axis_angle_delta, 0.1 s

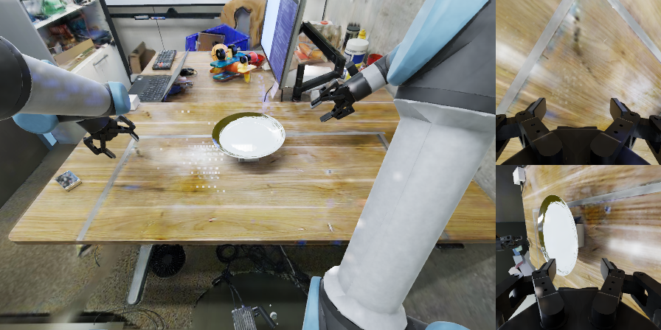R 651 -213 191, -1 77 -64, 0 -64 -77, 60. L 581 436 107, 9 -33 -94, 54 -78 32, 85. Camera -4 30 628, 69 -1 -72, -1 -100 -1

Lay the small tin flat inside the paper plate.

right position: 0.1 -0.1 0.5; rotation: -0.51 -0.86 -0.05 0.5; gripper: 6.0
left position: -2.3 7.6 -0.7; rotation: 0.65 0.29 0.70 14.1; gripper: 8.5
